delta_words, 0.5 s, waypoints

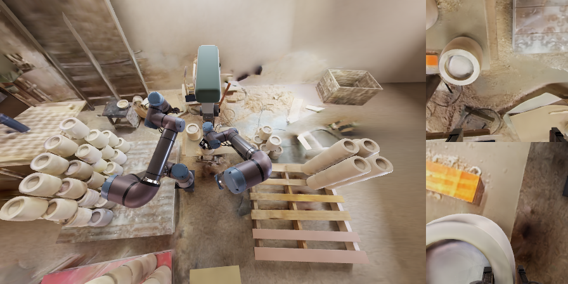R -34 1089 592, 0 100 0, 27 0 -96, 28. L -314 784 719, -3 88 48, -100 -2 -2, 88. Camera 1534, 0 86 51, 100 0 0

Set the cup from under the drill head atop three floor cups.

R up 19 away 1 close 28
